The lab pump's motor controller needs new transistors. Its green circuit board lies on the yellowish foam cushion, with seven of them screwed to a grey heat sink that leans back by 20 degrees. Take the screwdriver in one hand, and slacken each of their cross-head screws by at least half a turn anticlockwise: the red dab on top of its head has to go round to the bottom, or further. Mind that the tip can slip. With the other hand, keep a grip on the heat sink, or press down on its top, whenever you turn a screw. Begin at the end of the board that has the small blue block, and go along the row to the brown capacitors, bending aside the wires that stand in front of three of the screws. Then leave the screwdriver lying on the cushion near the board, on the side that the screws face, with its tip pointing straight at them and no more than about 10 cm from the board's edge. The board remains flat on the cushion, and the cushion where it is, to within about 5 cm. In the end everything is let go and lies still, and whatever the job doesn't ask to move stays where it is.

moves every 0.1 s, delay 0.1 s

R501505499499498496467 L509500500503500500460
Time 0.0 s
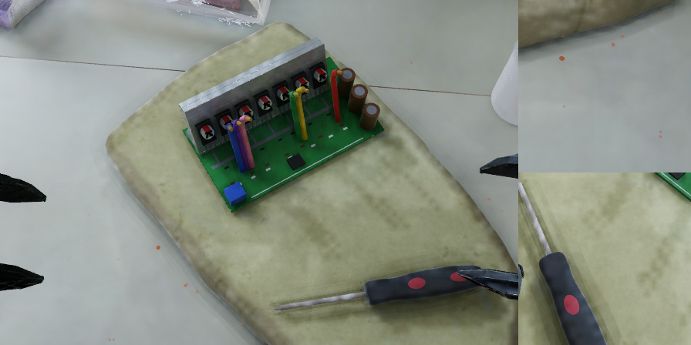C566 R543627293422557528528491596082e576615236 L454645293584554503520474405082e416622248

R501511498498496492467 L518500500505499499460
R503518496496493487480 L531499499509499498460
R503523495495491483500e501481504 L539498499511498497460e500507492
R504527494494488481500e501481506 L546497499514498497462e503511493
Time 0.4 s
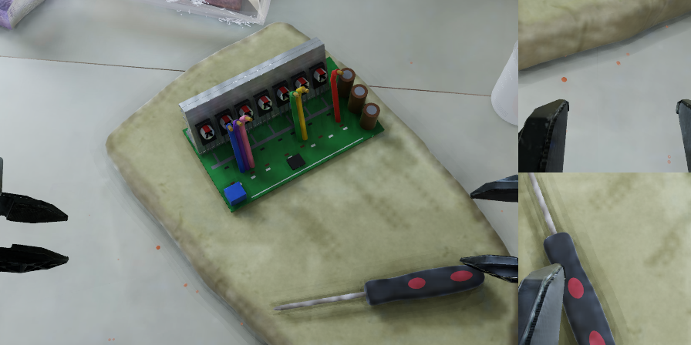C566 R543631292427565522521491597050e576613237 L461646293585553508521481404030e416625246

R504530493494486482500 L550497498514499496477
R502531493494484484500 L553499498515498496500
R505532493494484483500 L553500498515498497500
R505531493494482484500 L554501497515498498500
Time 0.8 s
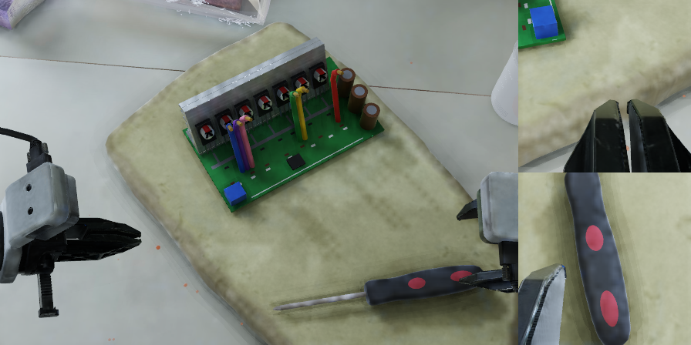C566 R544640290441580506502494600049e575609241 L478645293587545520524497403000e419631245

R505532492493482484500 L553502497515498499500
R505523494495488489500 L552502497516498499500
R503513495497495495500 L551502497515498499500
R501505498 L533502497510499500500
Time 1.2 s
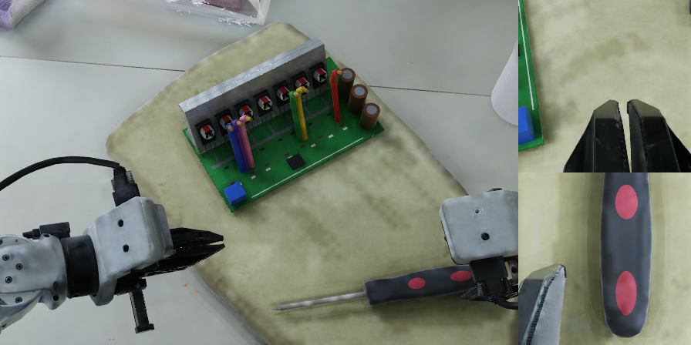C566 R545649288454589491483501599049e574607246 L497645292588537530527513405000e426639247

Re500494501 L516502497505500501500
Re500494501 L504502497
L504500497
L504499497
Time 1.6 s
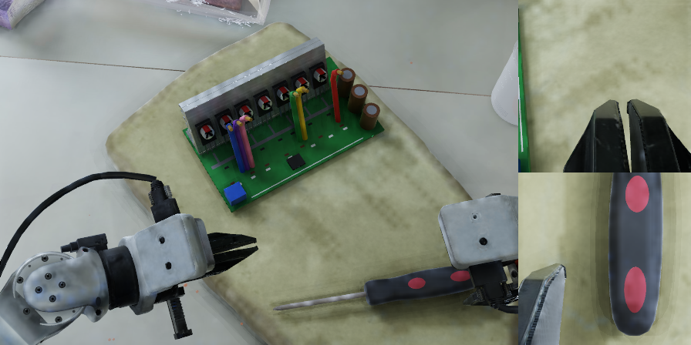C566 R546650287456589490482502598049e574606246 L502646292587536534529519406000e429641249

L503500497
L502499498
L502499499
hold
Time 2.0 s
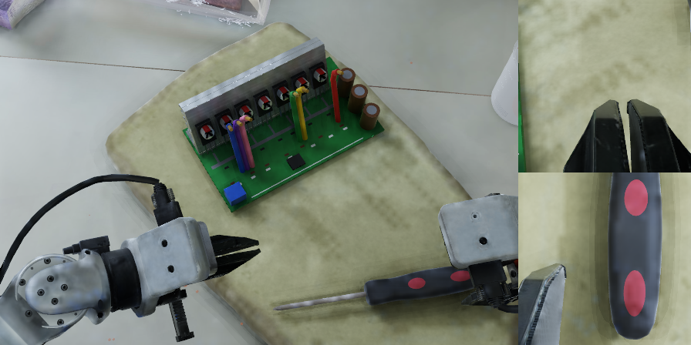C566 R546650287455589490483502598049e574606246 L503646292587535533528520406000e430641249

hold
hold
hold
R499502500
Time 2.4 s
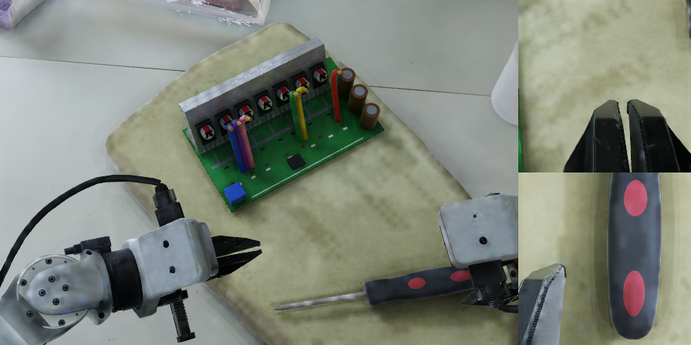C566 R546650287455589490483502598049e574606246 L503646291587535533528520406000e430641249

R497505500
R496507500
R497506499
R497508498e499495502
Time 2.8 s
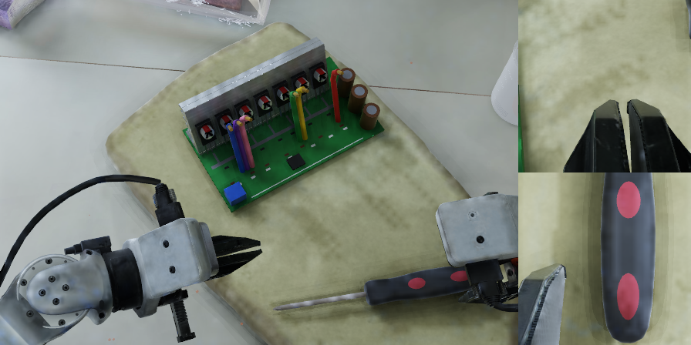C566 R545650288455589491484501599049e574606246 L503645291587535533528520406000e430641249

R497509498e499494502
R496510497
R496512497
R496510498
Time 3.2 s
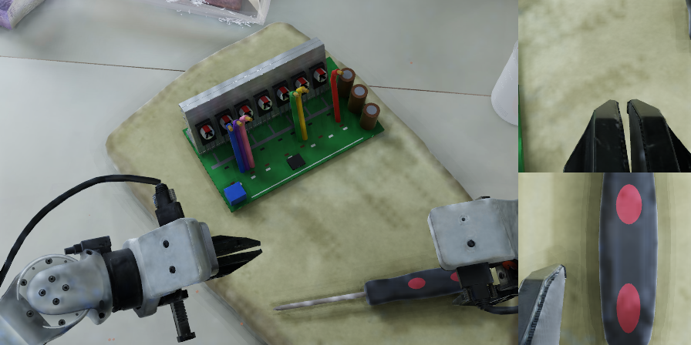C566 R544653288455589491484501599049e574605246 L503645291587535533528520406000e430641249

R496510498
R497510498
R498511499
R498511498e499498503
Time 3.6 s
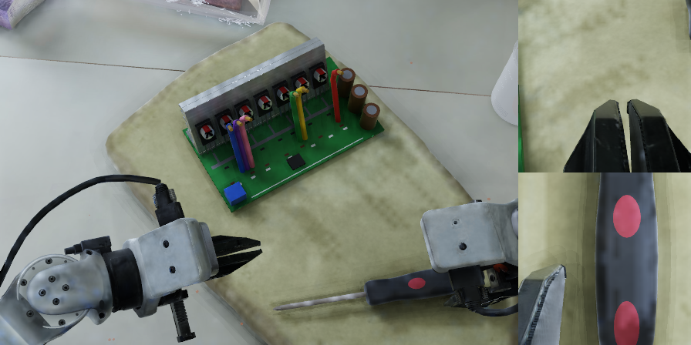C566 R543655288454588491484501599049e574606247 L503645291587535533528520406000e430641249

R499511498e499497503
R499511498
R499511497
R499508499
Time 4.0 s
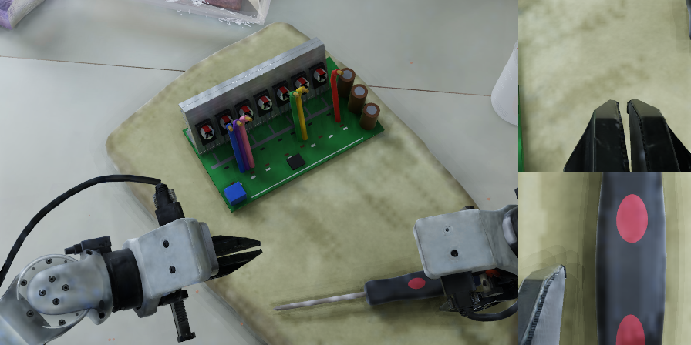C566 R543658288455589491483501599049e573605248 L503645291587535533528520406000e430641249

R499507498
R500507498
R500507498
R500508499
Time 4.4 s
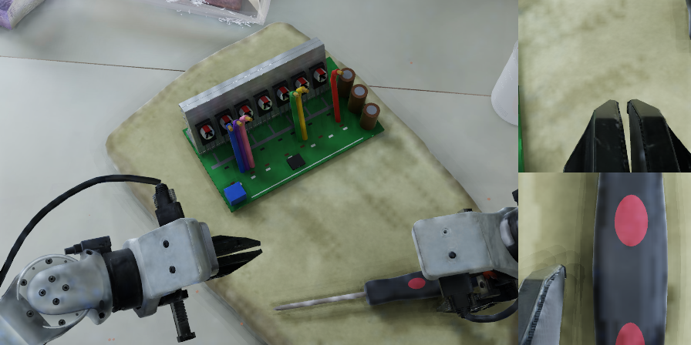C566 R543660288454589491484501599049e573606248 L503645291587535533528520406000e430641249

R500508499
R500507499
R500507498
R500506498
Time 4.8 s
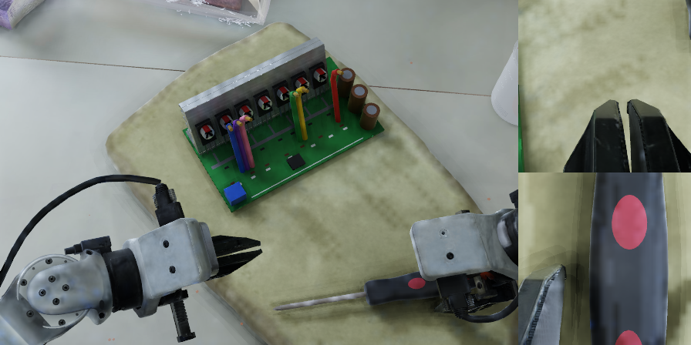C566 R542661288454588491484501599049e573607248 L503645291587535533528520406000e430641249

R500506498
R500505498
R500505498e499498502
R500505498
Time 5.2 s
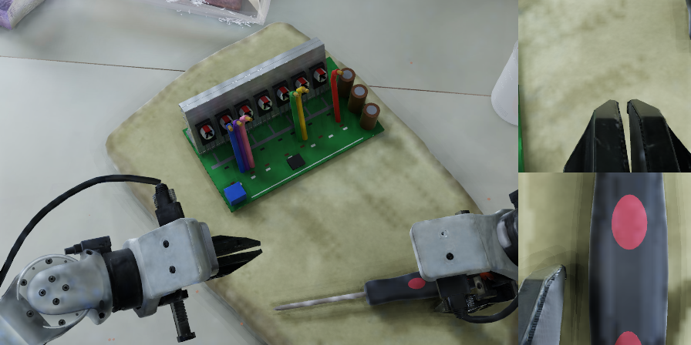C566 R542661288454589491483501599049e573607248 L503645291587535533528520406000e430641249

R500500500500500500500
hold
hold
hold
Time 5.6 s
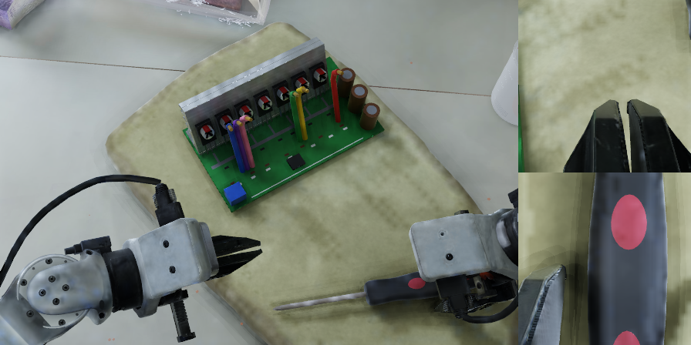C566 R542661288455589491483501598049e573606248 L503645291587535533528520406000e430641249

hold
R499501498500500499495
R498501497500500499495
R499501497500500499492
R499501497499499500492
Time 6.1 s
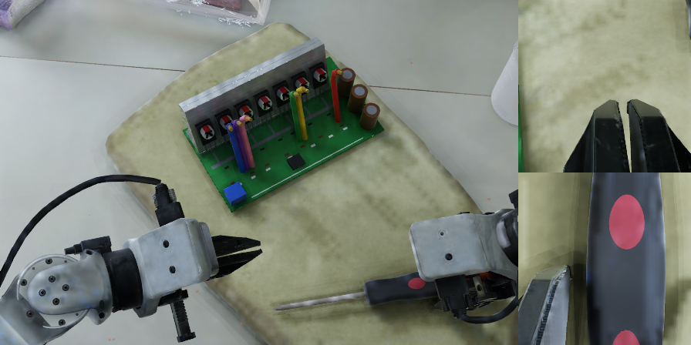C566 R542661288455589492484500599044e573606248 L503645291587535533528520406000e430641249

R499501498499499500492
R499501498499499500492
R499501498499499500492
R499501499500499500492
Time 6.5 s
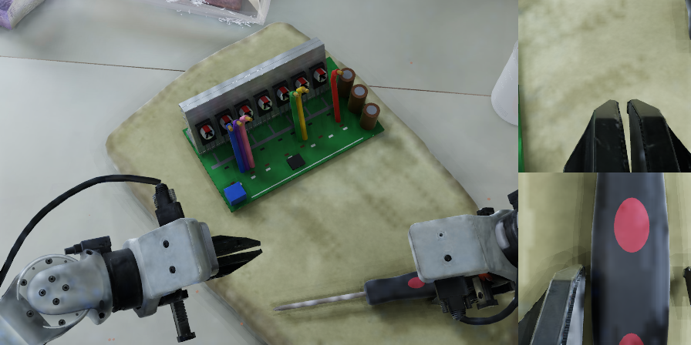C566 R542661288455589492483500599033e573605248 L503645291587535533528520406000e430641249

R499501499500499500492
R499501499500499500492
R500501499500500500492
R500501499500500500495
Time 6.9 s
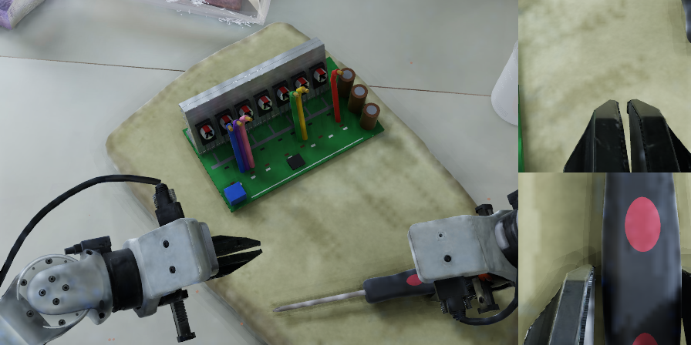C566 R542661288455589492483500599027e573605248 L503645291587535533528520406000e430641249

R499497499499501500495
R499494498498503500506
R497492495495508500500 L501502501
R495490494492512500500 L502503501
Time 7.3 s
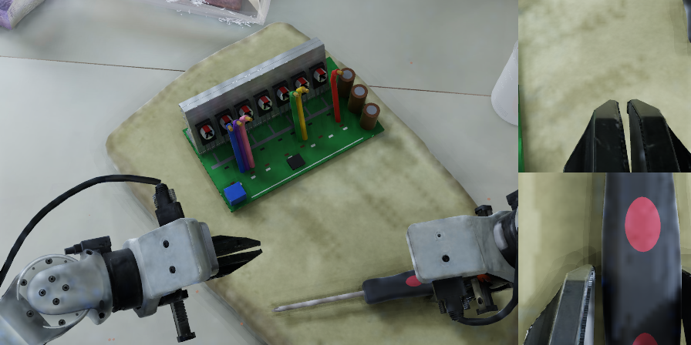C566 R542661287455589491485502599027e573605248 L503646291587535533528520406000e430641249

R491490493490518500500 L505506502
R489492490487522500500 L508508503
R486492488486524500500 L510510504
R484491489486524500500 L510511505
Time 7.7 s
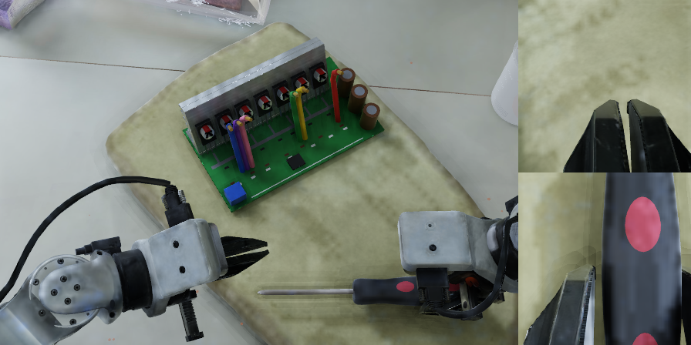C566 R538658284453588488505516599027e573603248 L505648292587535533528520406000e431642249

R483488490487524500500 L509511504
R482486491487523500500 L507509504
R486487494492515502500 L505506502
R493489497497507504500 L504503502
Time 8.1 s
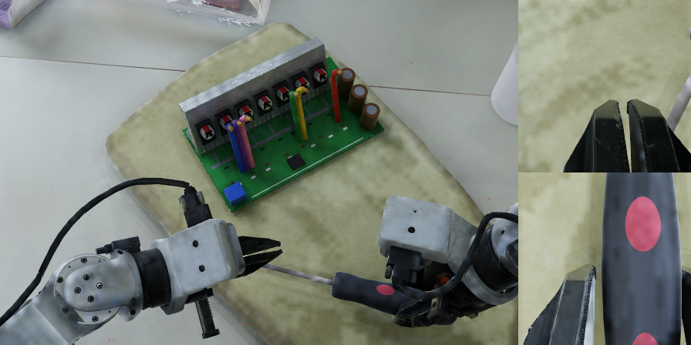C566 R532655281450586488531531590027e573602248 L508652293587536533528520406000e433644250

R498490502502504508500 L503501501
R499490504505505512500
R497488506507506518500
R496485508509507522500
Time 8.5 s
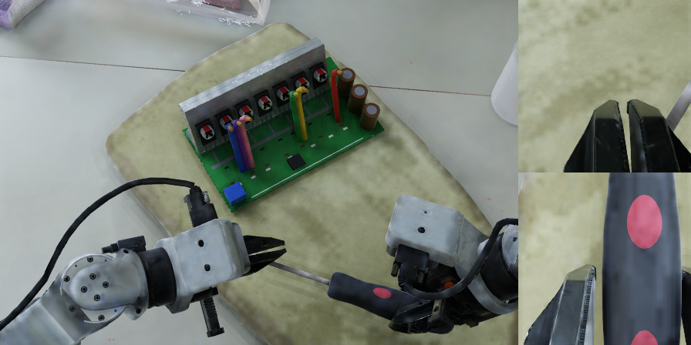C566 R532653280442581491534534588026e574601245 L509652294587535533528520406000e434644250

R495483510511508525500
R495481512512509526500
R495480512513509527500
R495478512513509527500
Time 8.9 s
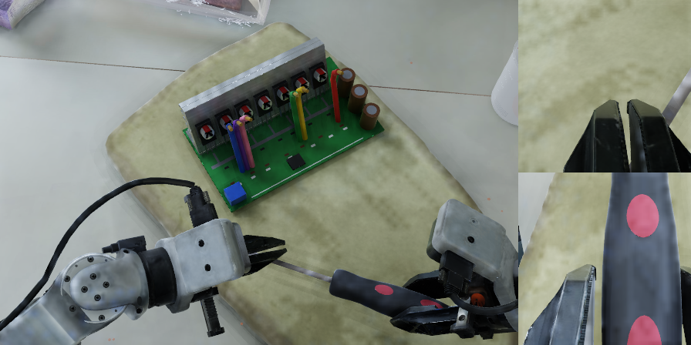C566 R532650281422563505534535587026e575600238 L509652294587535533528520406000e434644250

R496479511513509526500
R497480510512509526500
R498482509511508523500
R498484509510507521500
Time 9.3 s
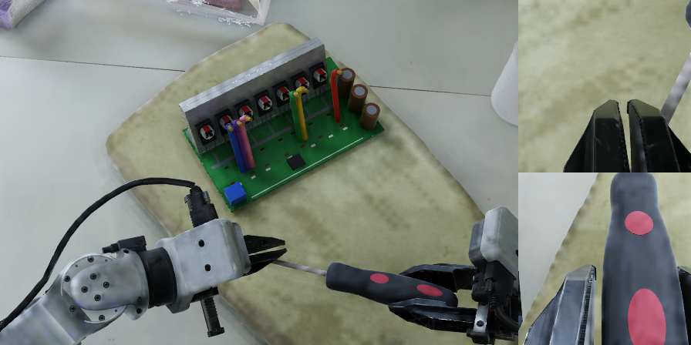C566 R531646283409536521533534588026e576601236 L509652294587535533528520406000e434644250

R499487507508506517500
R500489506506505514500
R501491505505504509500
R501492504504503507500
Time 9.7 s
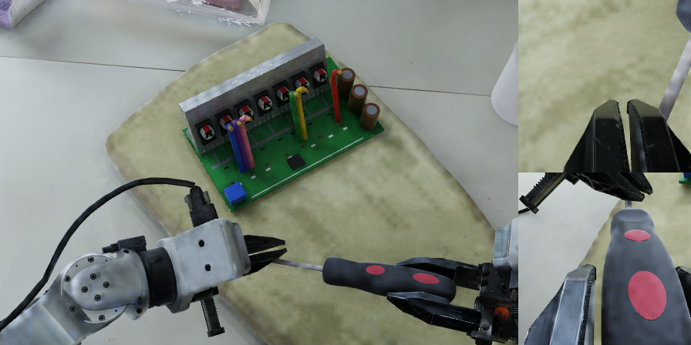C566 R530642285406516529533533589026e576606235 L509652294587535533528520406000e434644250

R501495503502502504500
R502496502501502502500
R502498501 L501495499
R502498501 L502489499
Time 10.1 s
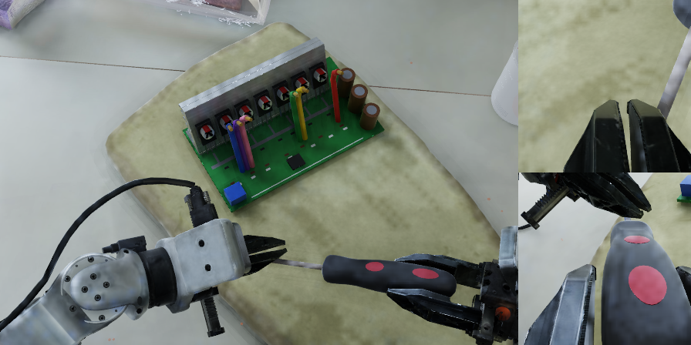C566 R530641285405512530532532589026e576607235 L509652294587536533528520406000e434644251

R501498502 L501480504498498500500
R501499501 L501474508496497500500
L495473519490492502500
L489475528484489503500
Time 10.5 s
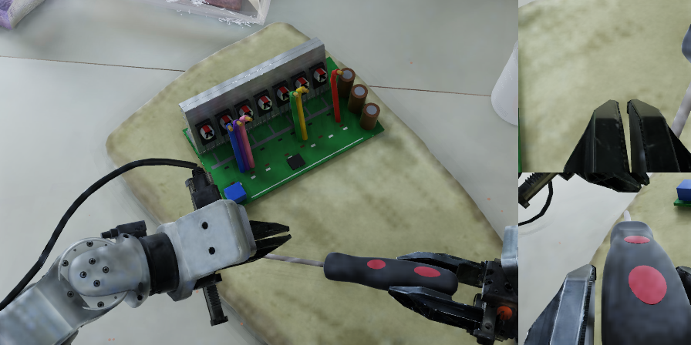C566 R530641285406511531533532589026e576606235 L510645296586537535530518406000e437642256

L483478537480485504500
L480482541478483505500
L479489544477483505500
L479495546476483505500
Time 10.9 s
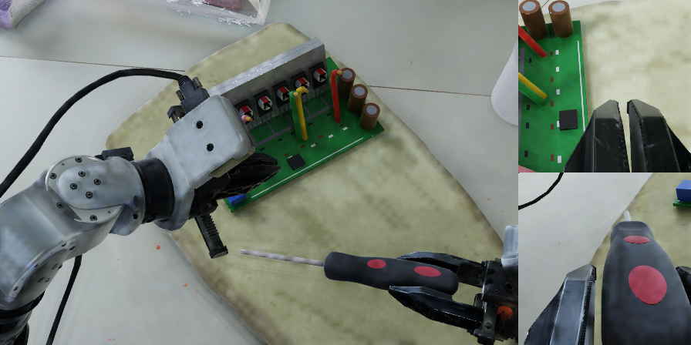C566 R530641285406511531533532589026e576606235 L506635310578549539544503410000e445632270

L480503549477484505500
L481507550479484504500e507453519
L482518550483487504500e508459514
L484523546486489502500
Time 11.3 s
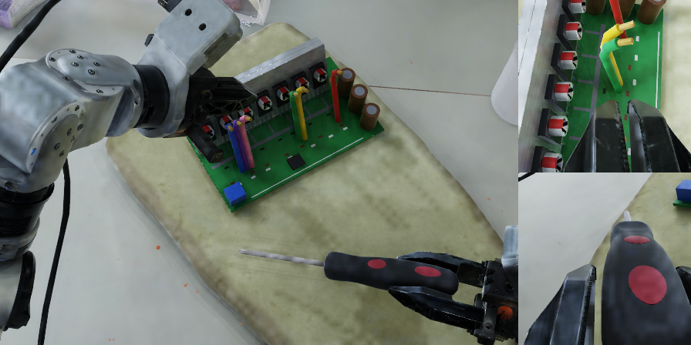C566 R530641285406511531533532589026e576606235 L501634327567564539560485421000e450618279

L488519530493493502500
L490510515498496502500
L496500505
L499496503
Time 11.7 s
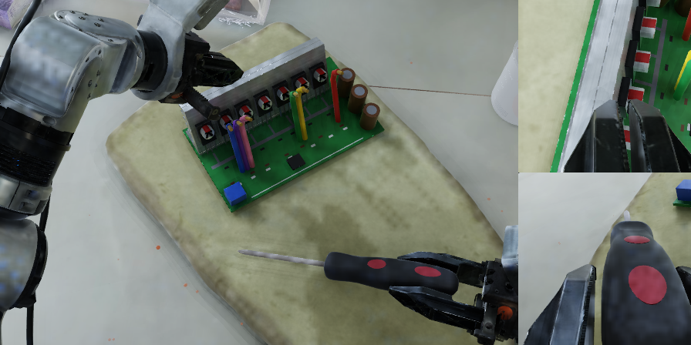C566 R530641285406511531533532589026e576606235 L498641336563569536566478428000e453611281

L499495503
L500494503
L500495502
L499496502
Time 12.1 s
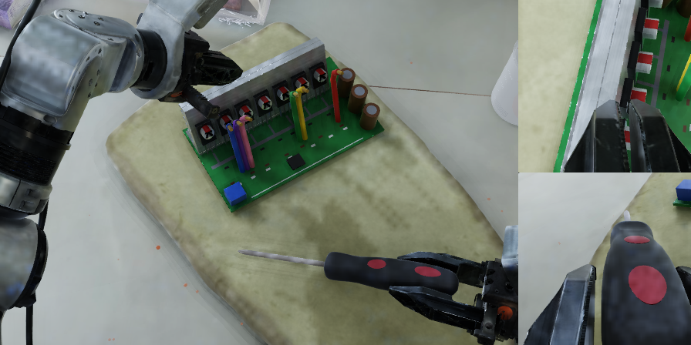C566 R530641285406511531533532589026e576606235 L498640336563569537566479428000e453611281

L499498501
L499498501
hold
hold
